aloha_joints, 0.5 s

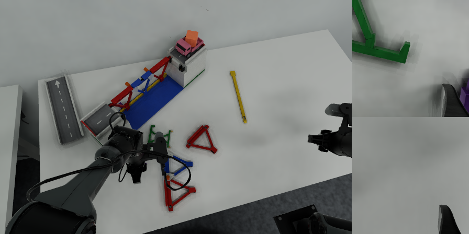R joints -27 62 -31 3 39 -5, 205 -396 125, 38 -18 -91, -41 -91 0, 30. L joints -31 112 -66 0 46 66, 304 116 12, -1 0 -100, -99 12 1, 28. Camera 98 54 740, 41 -11 -90, -26 -97 0
[-0.541, 1.951, -1.159, 0.007, 0.808, 1.147, 0.28, -0.471, 1.088, -0.542, 0.057, 0.677, -0.084, 0.30]

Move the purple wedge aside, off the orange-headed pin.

[-0.542, 1.947, -1.155, 0.010, 0.807, 1.139, 0.03, -0.471, 1.088, -0.542, 0.057, 0.677, -0.084, 0.30]
